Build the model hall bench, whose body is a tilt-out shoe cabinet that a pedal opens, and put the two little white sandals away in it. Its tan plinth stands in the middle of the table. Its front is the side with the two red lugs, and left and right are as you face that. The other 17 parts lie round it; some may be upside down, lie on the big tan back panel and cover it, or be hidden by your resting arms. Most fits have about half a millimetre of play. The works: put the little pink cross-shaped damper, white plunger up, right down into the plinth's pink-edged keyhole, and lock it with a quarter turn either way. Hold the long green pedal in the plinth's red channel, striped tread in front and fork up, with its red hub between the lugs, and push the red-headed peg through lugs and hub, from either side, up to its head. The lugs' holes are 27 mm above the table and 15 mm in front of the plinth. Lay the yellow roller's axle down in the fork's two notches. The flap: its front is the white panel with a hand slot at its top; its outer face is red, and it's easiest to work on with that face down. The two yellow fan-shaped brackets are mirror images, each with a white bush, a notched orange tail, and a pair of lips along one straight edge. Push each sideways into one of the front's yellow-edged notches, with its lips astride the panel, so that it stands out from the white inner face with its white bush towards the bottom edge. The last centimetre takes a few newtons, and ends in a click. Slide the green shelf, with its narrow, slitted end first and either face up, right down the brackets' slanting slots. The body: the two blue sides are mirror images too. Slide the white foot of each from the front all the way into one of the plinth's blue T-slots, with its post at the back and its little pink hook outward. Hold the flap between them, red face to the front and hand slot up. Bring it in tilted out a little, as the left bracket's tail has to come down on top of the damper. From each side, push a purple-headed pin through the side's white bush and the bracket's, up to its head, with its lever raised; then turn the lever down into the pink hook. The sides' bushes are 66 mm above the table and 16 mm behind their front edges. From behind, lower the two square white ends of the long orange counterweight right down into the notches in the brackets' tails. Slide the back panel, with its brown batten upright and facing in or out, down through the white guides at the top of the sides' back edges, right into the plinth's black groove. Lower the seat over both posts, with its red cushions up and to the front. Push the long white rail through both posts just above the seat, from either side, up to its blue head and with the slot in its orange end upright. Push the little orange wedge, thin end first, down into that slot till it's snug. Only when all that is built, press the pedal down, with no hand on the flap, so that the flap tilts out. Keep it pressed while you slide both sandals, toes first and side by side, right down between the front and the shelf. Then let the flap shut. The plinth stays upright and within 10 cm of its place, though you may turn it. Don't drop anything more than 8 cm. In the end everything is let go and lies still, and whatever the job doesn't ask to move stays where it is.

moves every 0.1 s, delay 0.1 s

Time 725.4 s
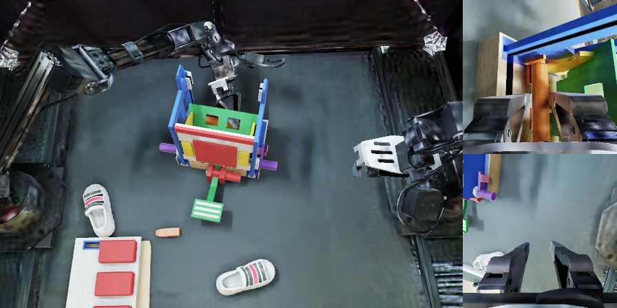C567 R561667309471596500596529506029 L501693348534551421512581557019

L500503505
L500501505503499500490
L500501505
L500501504
L500501504
L500501504
L500501504
L500501504
L500501504
L500501505
L500501504
L500501504
L500501504
L500499501501500500514
L500497500501500500510
L500498501501500500507
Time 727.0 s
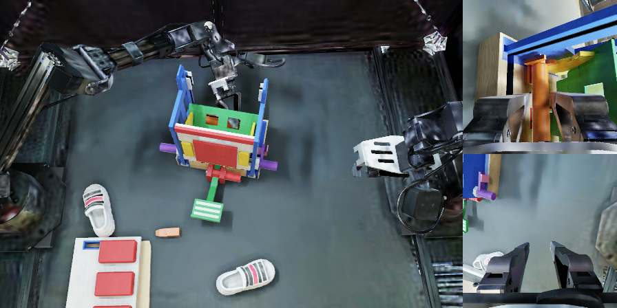C567 R561667309471596500596529506029 L501693348533551421512581557024

L500498500
L499498500
L500497500
hold
L500497501
L500497500
L500497500
L500497500
L500497500
L500497500
L500497500
L500498500
L500497501
L500497501
L501498500
L500497501
L500498500
L500497501
L501498499
hold
hold
hold
L500498501
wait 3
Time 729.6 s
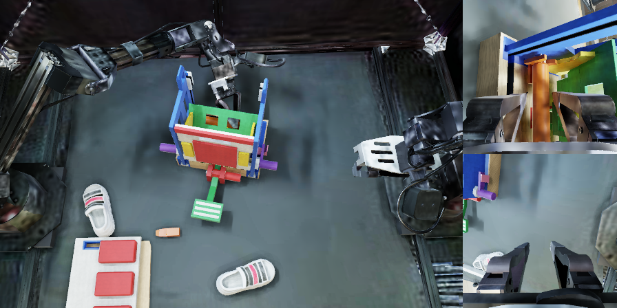C567 R561667309471596500596529506029 L501693349533551421512581558028

hold
L499500501500499500500
L499499502499498501500
L499498505499496502500
L499495507500495502500
L499492509500493503500
L501490510500491503500
L500489512500490503500
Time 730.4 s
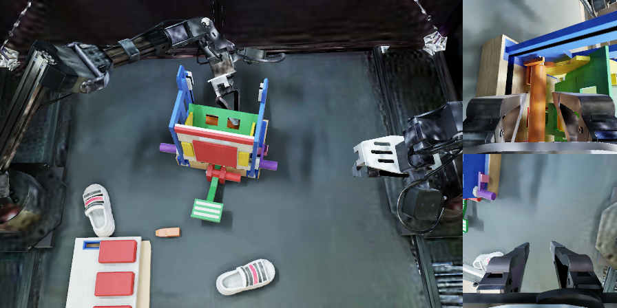C567 R561667309471596500596529506029 L501691350536553423506581558028

L500486513500490504500
L499480517501490502500
L499475521502490501500
L498472522502492500500
L497469520502494499500
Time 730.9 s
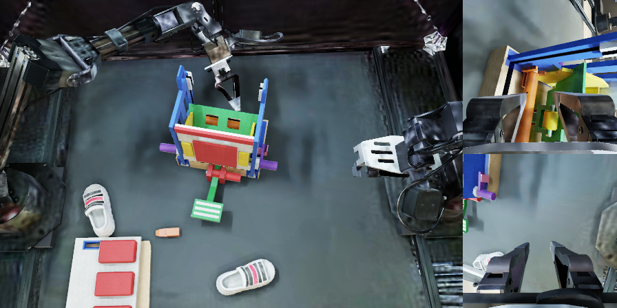C567 R561667309471596500596529506029 L502683355544555429496580560028

L500460520504495494500
L504452516506497490500
L505446511506498489500
L505442506505499488500
L501439500502499490500
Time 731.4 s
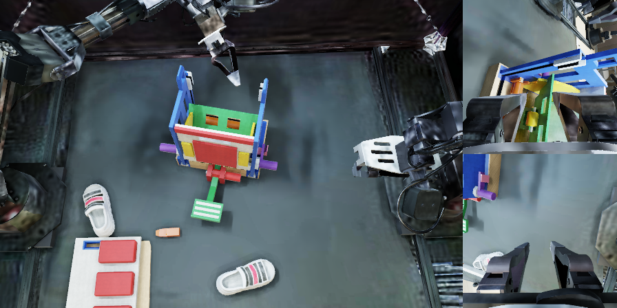C567 R561667309471596500596529506029 L502665361553555436499576564028

L497438496500498492500
L488441485501497497500
L481443475503497502500
L470453461504496507500
L463466449503497511500
